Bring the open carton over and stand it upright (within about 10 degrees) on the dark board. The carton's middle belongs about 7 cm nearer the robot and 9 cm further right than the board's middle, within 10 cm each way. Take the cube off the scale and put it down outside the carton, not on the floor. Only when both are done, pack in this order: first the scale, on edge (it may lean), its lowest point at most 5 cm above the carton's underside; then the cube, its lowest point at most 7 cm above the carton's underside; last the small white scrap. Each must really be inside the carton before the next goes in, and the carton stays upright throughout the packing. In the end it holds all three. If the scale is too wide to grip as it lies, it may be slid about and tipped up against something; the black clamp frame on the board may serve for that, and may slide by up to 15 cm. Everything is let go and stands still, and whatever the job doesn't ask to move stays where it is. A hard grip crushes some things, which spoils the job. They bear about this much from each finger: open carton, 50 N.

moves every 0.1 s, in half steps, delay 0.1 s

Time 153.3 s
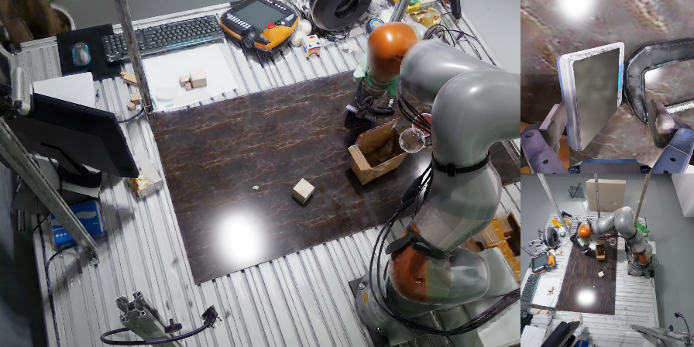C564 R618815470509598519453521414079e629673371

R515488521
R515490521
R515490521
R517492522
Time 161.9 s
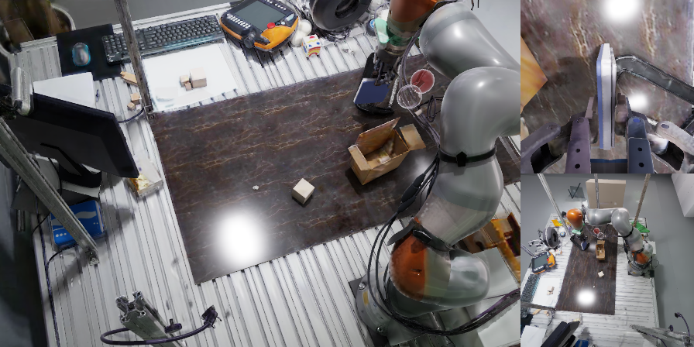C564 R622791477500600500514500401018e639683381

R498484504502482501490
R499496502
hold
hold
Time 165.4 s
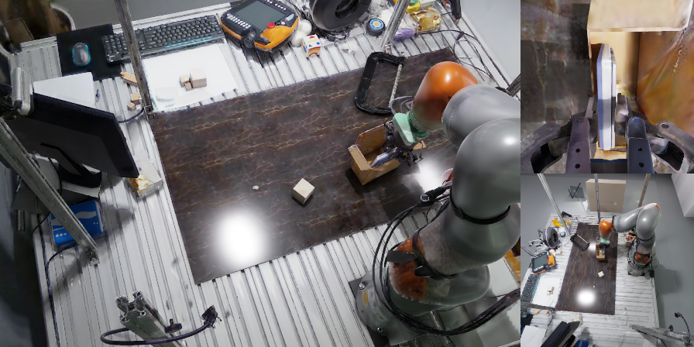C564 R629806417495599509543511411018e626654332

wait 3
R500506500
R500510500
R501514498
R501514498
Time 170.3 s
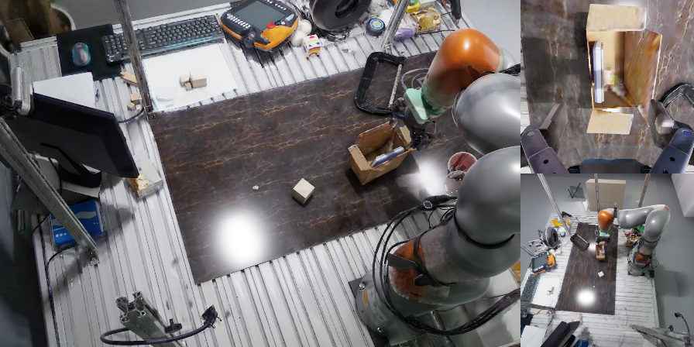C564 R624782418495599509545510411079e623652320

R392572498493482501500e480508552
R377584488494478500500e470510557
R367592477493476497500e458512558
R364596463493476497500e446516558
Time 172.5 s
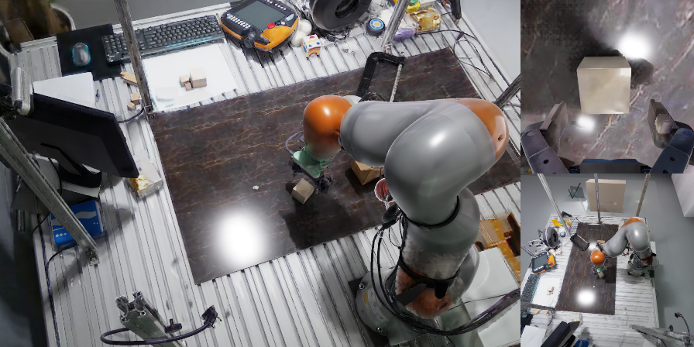C564 R565827399500600500575501434079e594661340

R492514488
R492512488
R493512491
R494512493
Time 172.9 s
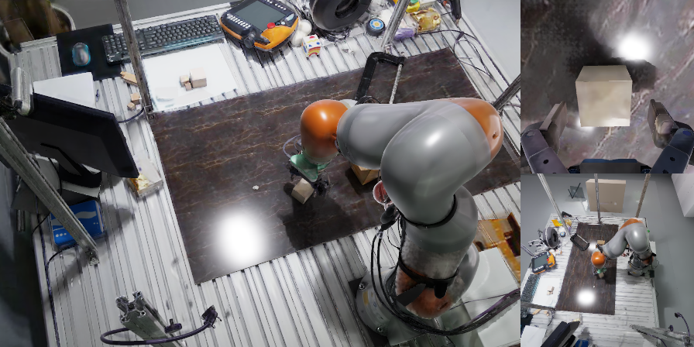C564 R563829397500600500575501434079e593661341

R497510492
R497510492
R496506494498500499460
R497502497498500499460
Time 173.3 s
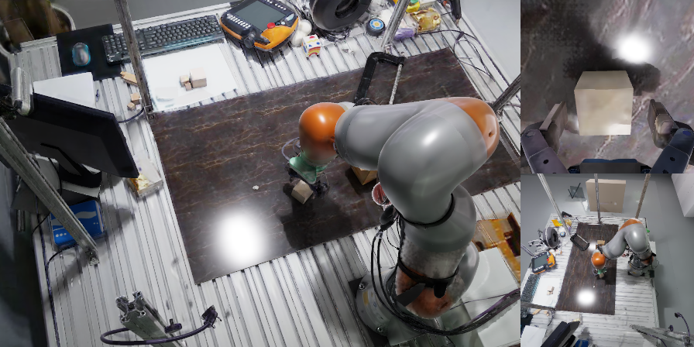C564 R563831396500600500575500434078e592662342

R496500498500500500460
R499500497500500500460
R499500497500500500460
R499500497500500500460
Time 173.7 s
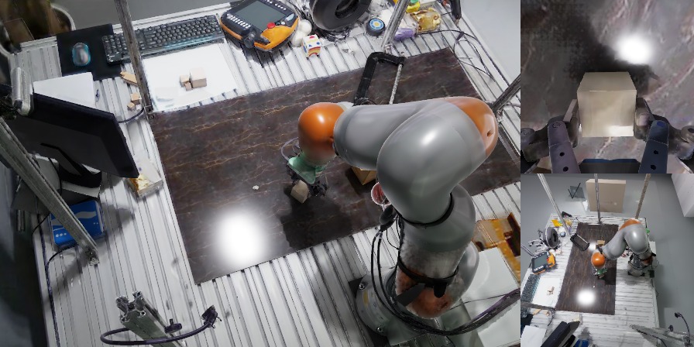C564 R562831396500600500575500434051e591662342

R499500497500500500460
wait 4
R500488500
R500476500
R498472504
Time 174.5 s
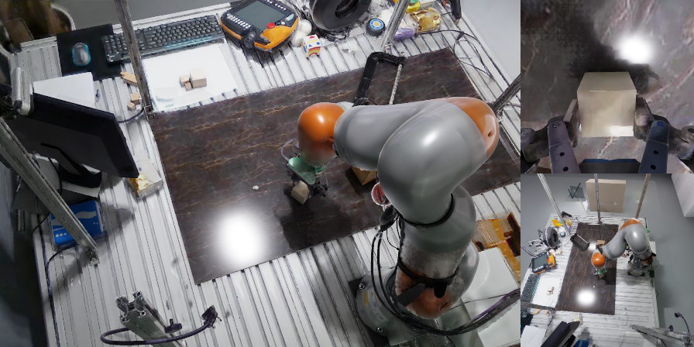C564 R562830395500600499575499434051e592662341

R499482508
R500492506
R500496504
R500498504
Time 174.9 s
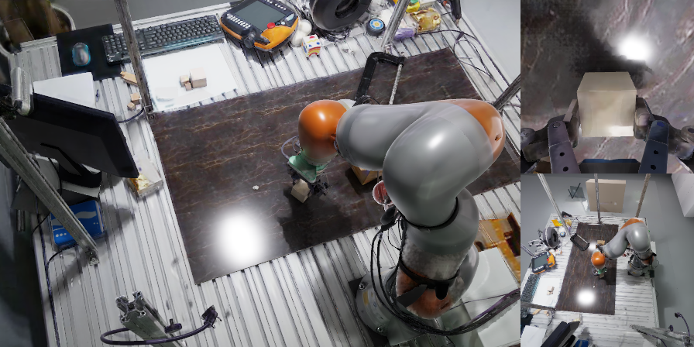C564 R562827396500600500575500434051e593661339

R502498505
R502498505
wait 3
R502494505500504500490e504498500
R511478515500516500490e514494497
R519458532499532502490e528488494
R530438547500546504490e541484489
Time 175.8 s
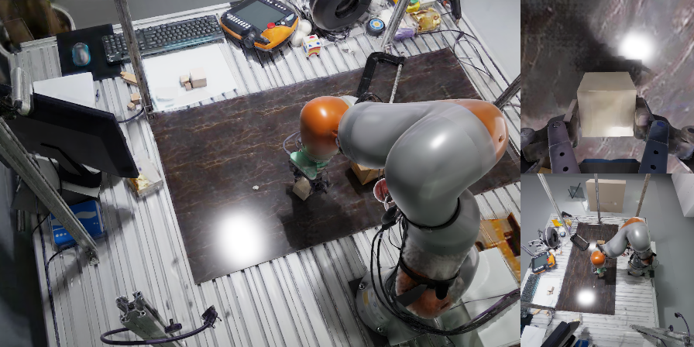C564 R564824398500600499569499428051e595660339

R543422557502558505490e550482484
R554408562503564503490e557480478
R565402562501566503490e556482476
R566402556503566503490e551484471
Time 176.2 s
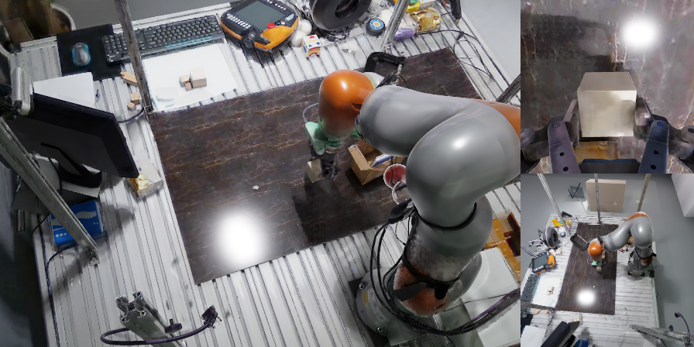C564 R573809407498600499534500406051e604657336

R569408548503562503490e545486469
R563418537503552503490e538488470
R553434529502540501490e529492477
R532458518502524501490e517494485
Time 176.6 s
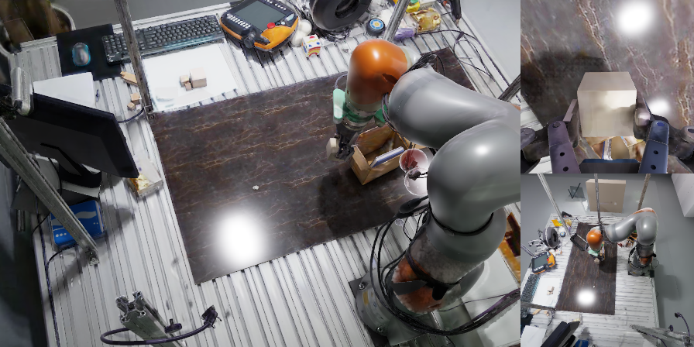C564 R586793415497600500494500400051e612654331

R511482509502510501490e507498494
R502496501
hold
hold
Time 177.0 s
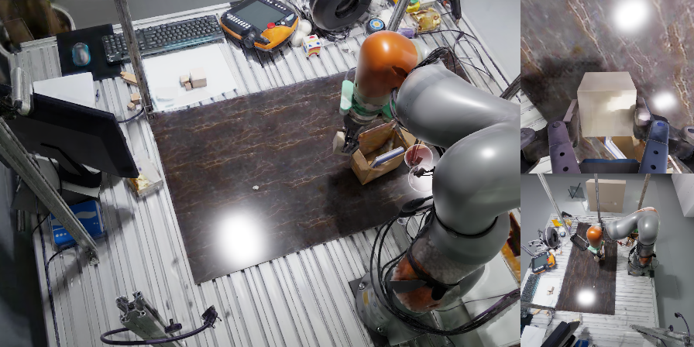C564 R588789416497600502487501401051e614654329

hold
R506502502500504500490e501500503
R520506508500516500490e503502508
R540510519500532500490e510502513
R559516525500548500490e514504519
R575520529499558502490e519504523
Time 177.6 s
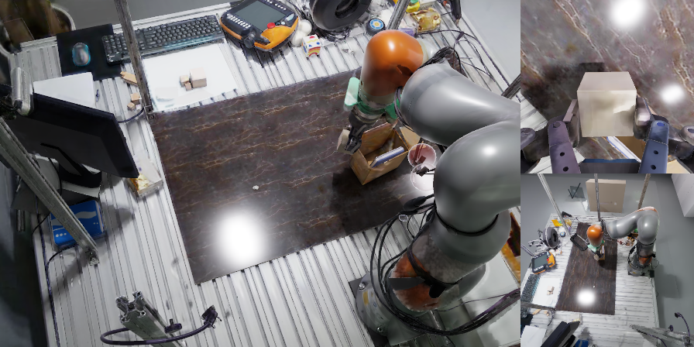C564 R594790419497600502470501405051e615654330

R585522529499562502490e522504524
R591524527499566502490e525504523
R590522524501566503490e528504522
R586520518501560503490e527504518
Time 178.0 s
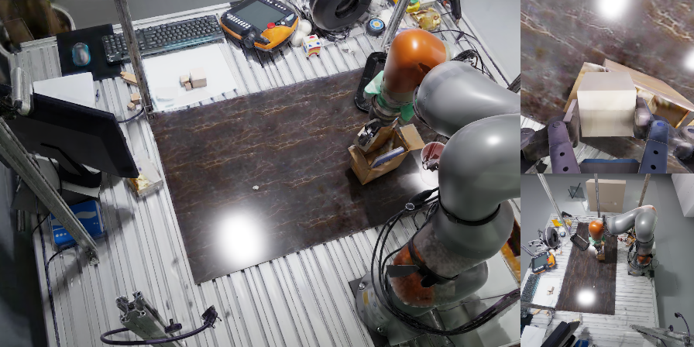C564 R610793425497600504431501428051e619654334

R575518512499552502490e525504517
R557516509499540502490e520504515
R534512506500524500490e513502510
R514506502500510500490e507502505
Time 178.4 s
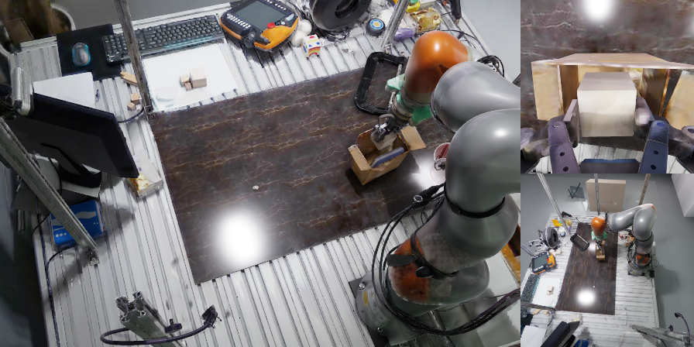C564 R623796427498600505411500455051e624655337

hold
hold
R497502501
R497502501
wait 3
R499512502
R499524502
